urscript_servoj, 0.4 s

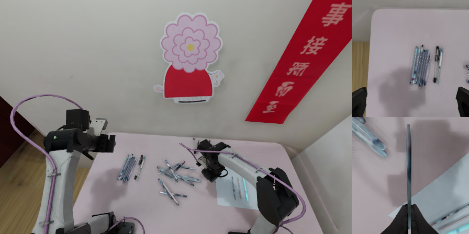R joints 34 106 74 -65 2 -9, 255 -146 81, -8 -10 -99, 69 -72 2, 2. L joints 14 74 90 -78 5 10, 276 361 312, 48 3 -88, 4 -100 -1, 90. Camera -45 42 896, 65 3 -76, 7 -100 3
servoj([0.5929, 1.8457, 1.2991, -1.1432, 0.0382, -0.1620]) # right
rq_move(249) # right
servoj([0.2382, 1.2903, 1.5768, -1.3602, 0.0890, 0.1801]) # left
rq_move(0) # left

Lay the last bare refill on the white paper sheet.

servoj([0.4751, 1.6472, 1.0919, -1.0581, 0.0123, 0.1218]) # right
rq_move(253) # right
